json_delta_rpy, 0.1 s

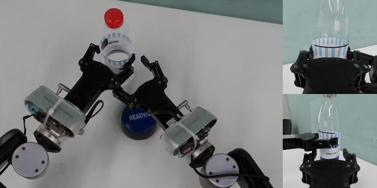R 584 63 146, 73 68 2, 68 -73 0, 69. L 610 96 175, 88 -47 0, -47 -88 0, 58. Camera 252 11 820, 39 4 -92, 9 -100 -1

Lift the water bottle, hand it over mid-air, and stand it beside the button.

{"right": {"position": {"x": 1.9, "y": -17.1, "z": -0.7}, "rotation": {"roll": -0.1, "pitch": 0.0, "yaw": -0.1}}, "left": {"position": {"x": 4.9, "y": 3.7, "z": -4.2}, "grip": 0.55}}
